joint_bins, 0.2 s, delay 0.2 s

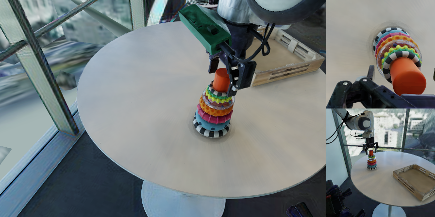R joints 20 18 -3 -117 2 136 117, 577 178 159, 2 2 -100, 98 -18 2, 88. Camera 285 501 500, 61 -34 -72, -49 -87 0

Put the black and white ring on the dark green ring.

128 121 128 133 127 116 128 254
